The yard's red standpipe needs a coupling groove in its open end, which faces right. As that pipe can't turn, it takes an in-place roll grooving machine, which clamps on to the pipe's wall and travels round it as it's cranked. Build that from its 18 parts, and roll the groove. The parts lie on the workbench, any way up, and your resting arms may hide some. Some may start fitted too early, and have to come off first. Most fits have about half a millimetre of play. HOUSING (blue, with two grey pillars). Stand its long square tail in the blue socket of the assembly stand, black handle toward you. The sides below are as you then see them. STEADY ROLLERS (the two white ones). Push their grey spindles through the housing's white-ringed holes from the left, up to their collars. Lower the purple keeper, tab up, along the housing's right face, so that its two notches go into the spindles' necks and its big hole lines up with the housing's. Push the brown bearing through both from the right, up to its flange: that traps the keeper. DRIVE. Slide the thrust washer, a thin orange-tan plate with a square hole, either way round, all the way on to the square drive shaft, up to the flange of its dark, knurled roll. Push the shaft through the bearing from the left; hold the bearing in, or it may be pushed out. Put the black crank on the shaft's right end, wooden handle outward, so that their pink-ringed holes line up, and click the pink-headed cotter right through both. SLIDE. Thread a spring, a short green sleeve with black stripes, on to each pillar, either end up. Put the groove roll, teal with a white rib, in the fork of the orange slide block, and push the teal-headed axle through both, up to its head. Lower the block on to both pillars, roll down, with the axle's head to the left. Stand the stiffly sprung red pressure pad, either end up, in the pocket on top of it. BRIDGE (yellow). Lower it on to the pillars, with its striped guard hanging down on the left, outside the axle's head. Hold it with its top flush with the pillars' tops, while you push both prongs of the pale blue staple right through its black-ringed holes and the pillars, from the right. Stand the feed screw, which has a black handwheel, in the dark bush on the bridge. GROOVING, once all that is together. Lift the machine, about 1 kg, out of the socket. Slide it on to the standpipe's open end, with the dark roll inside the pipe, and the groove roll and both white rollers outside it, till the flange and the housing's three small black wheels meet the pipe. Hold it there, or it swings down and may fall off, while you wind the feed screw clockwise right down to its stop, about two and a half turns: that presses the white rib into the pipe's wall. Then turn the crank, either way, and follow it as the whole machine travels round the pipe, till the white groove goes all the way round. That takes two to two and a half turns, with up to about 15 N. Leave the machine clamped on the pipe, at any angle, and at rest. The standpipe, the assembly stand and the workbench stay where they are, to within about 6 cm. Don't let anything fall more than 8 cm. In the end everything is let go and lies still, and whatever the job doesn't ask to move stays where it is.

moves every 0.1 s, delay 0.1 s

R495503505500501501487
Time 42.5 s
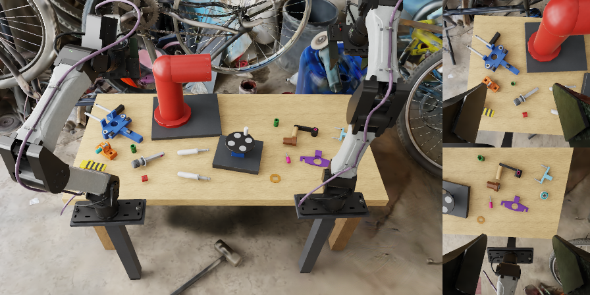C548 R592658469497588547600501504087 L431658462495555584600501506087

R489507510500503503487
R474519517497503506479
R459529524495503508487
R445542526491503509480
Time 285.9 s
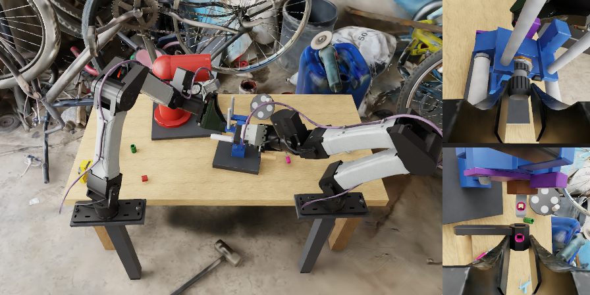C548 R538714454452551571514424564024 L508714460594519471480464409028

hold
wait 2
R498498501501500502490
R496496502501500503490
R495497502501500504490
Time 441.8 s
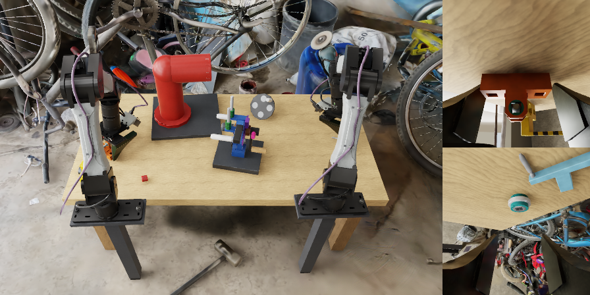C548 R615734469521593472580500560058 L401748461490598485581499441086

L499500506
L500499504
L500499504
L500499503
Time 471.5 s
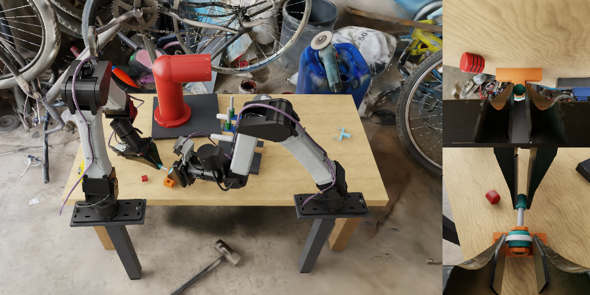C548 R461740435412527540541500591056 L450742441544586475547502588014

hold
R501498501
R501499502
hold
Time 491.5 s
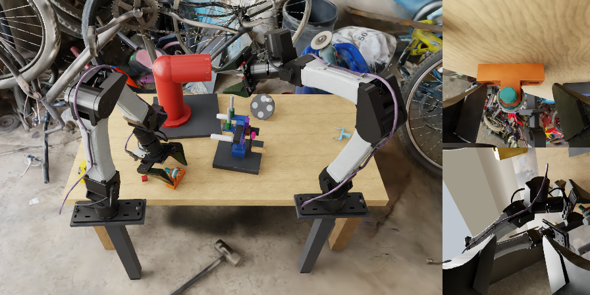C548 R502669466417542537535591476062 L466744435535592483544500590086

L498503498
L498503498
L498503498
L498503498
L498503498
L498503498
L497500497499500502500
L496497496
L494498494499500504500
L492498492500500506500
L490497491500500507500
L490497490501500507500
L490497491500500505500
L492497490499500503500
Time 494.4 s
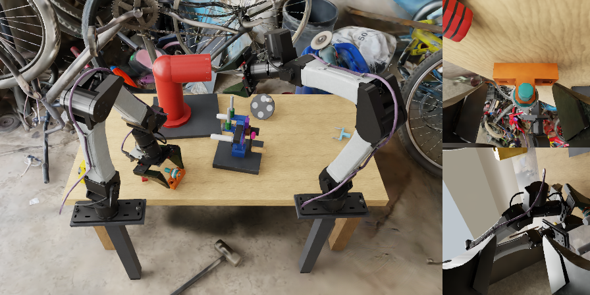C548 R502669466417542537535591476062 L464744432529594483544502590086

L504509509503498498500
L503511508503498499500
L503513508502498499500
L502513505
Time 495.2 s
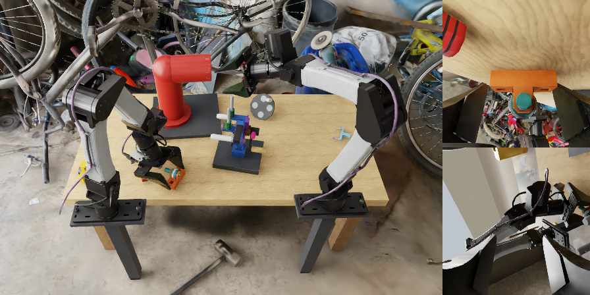C548 R502669466417542537535591476062 L464746432530594485543501590086

L502507504
L502507504
L501506504
L501503503
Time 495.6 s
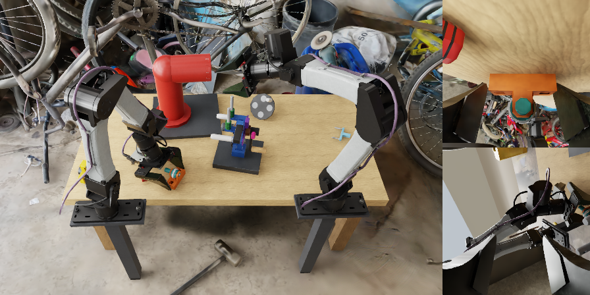C548 R502669466417542537535591476062 L464748432530594485543501590086

L501501502
hold
hold
hold
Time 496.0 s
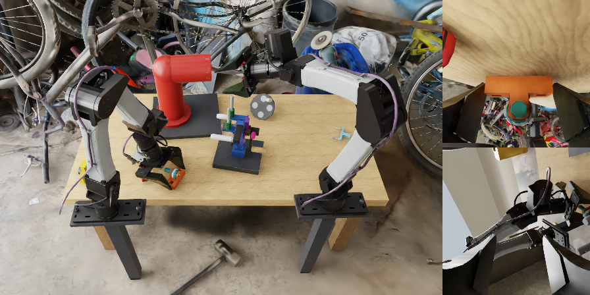C548 R502669466417542537535591476062 L464748433531594486542500591086

hold
L499500499500500500460
L499500499500500500460
L500500499500500500460
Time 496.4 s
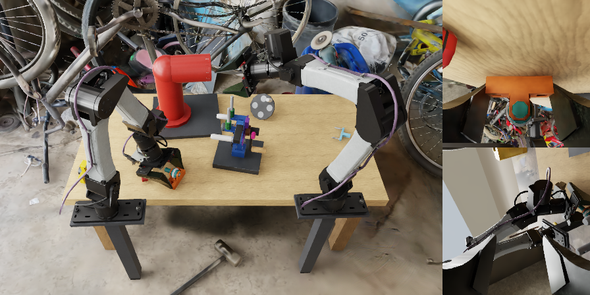C548 R502669466417542537535591476062 L464748433531594486542500591076

L500500499500500500460
L500500499500500500460
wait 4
R505498499 L497495495497500501490
R510497499 L495489490495500502490
R507496500501500500500 L497482492497501501490
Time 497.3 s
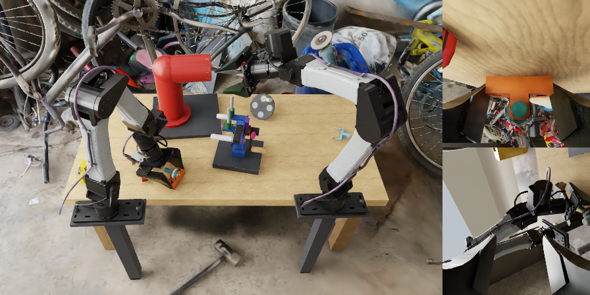C548 R503669467418542539535590475062 L464747432530594484542502591076

R501494498503499501500 L499475494498502500490
R494496494502498501500 L508469508507506493490
R491498493502497500500 L516466520515511487490
R493498495 L526458531526520480490
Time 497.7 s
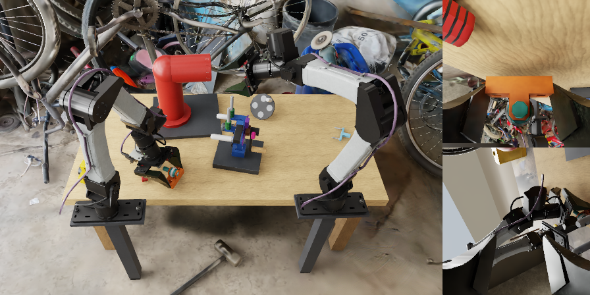C548 R503669468418543539535590475062 L464743432531594487544498590076

R493498495502498501500 L534450539535526474490
R494498496 L538440546543531470490
R494498496 L540433549549533469490
R494497496 L539428548552534470490
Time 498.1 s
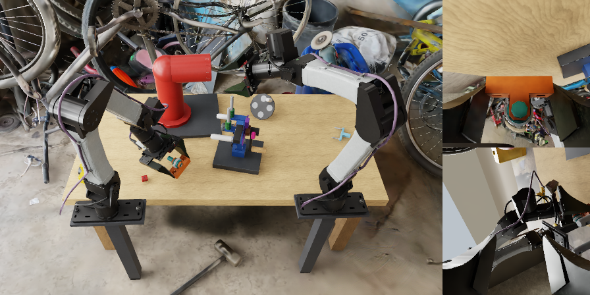C548 R503670467418543538535590475062 L471732440551586506561459568076

R494497496 L538424548555534472490
R495497497 L536420546558534474490
R497497500 L534417544560533475490
R499497501 L533414541562532477490
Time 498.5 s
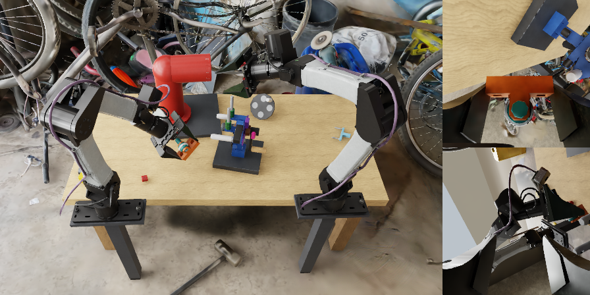C548 R502670466418542538535590476062 L479718449571567521563426524076

R499497501 L532411538564531478490
L530408535567530479490
L529406532569529480490
L527404529570528482490
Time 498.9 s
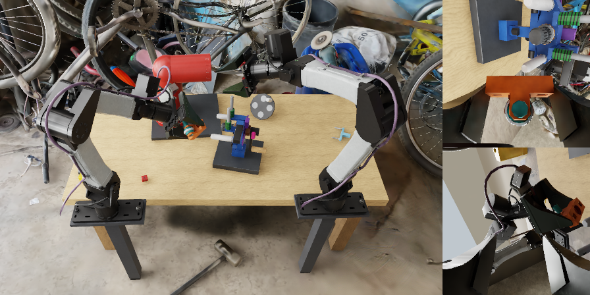C548 R502669466417541538535591477062 L485705455584547527553418478076

L526402526571527483490
L524405522569524484490
L521411517565522485490
L516423513556517488490
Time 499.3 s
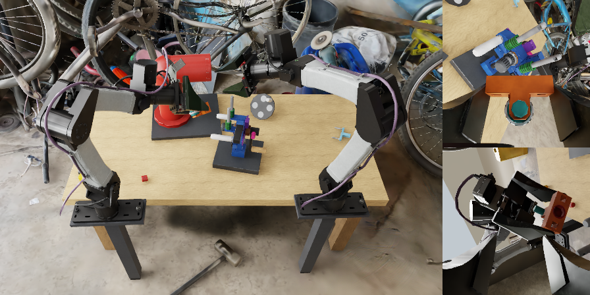C548 R502669466417541538535591477062 L490689462594523526535436431076

L514433510548514490490
L511446508536511492490
L509456506527508493490
L508463504521506494490
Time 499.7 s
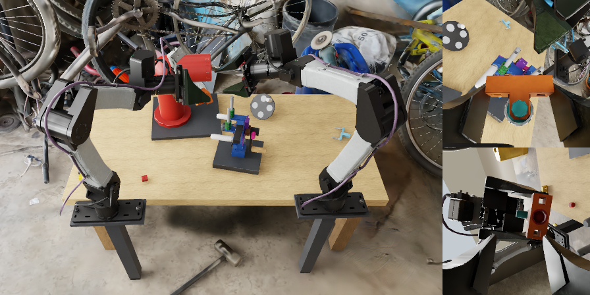C548 R502669466417541538535591477062 L492680463597512522525456414076

L507467504518505495490
L507468504516505495490
L506468504516504495490
L505472503514503495490
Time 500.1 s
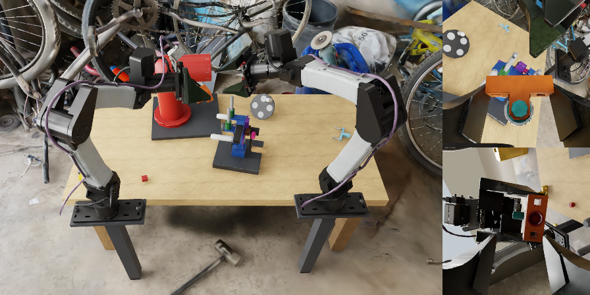C548 R502669466417541538535591477062 L493676464598508520522462410076

L504480502510502497490
L502489500505501498490
L501494500
L500498500
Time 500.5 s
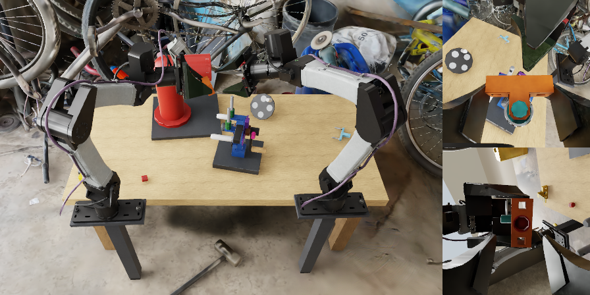C548 R502669466417541538535591477062 L494672465598504519519468407076

hold
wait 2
R497502500500500498500
R493503499500501497500
R489503500
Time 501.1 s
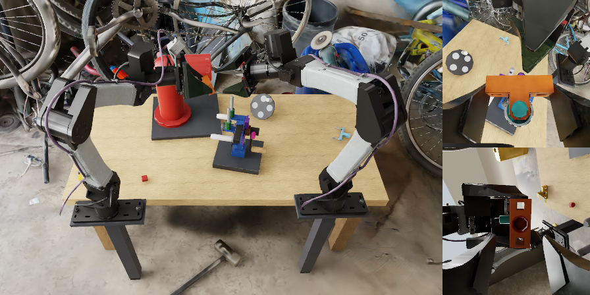C548 R501669466417542538535591477062 L494672465598504519519468407076

R486502502501501499500
R486501505
R486497506
R485494507502501502500
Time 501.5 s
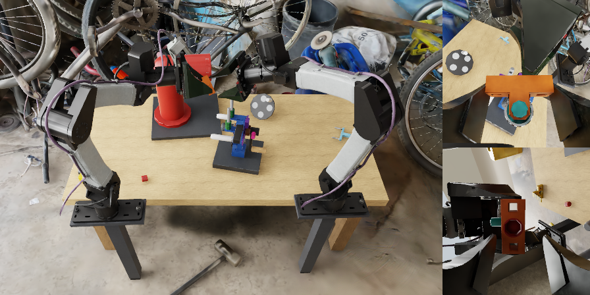C548 R497674464419545537539589477062 L494672465598504519519468407076

R485493508502501503500
R484492508502501503500
R484491507503502503500
R485490506503501503500
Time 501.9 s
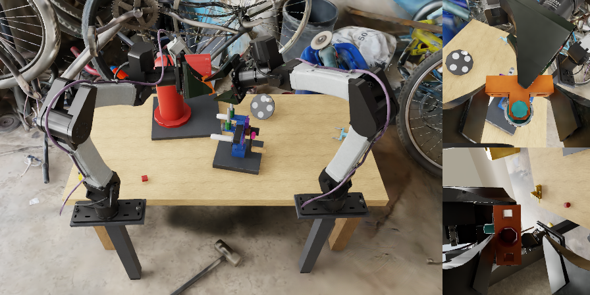C548 R493676464419546536540589476062 L494672465598504519519468407076

R487490506502501503500
R490489507502501503500
R493488507502501503500
R494487507502501503500
